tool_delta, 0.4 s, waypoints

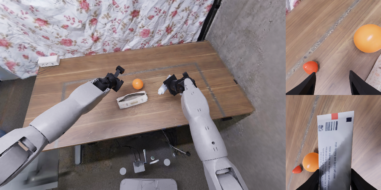R 154 700 506, -25 77 59, 55 61 -57, 43. L -149 714 550, 26 67 70, 80 26 -55, 49. Base. Head 0 59. Camera 847, 0 85 53, 100 -1 0

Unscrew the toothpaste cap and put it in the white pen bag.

R500500500500500500493 L521538471504512516501 B500500500
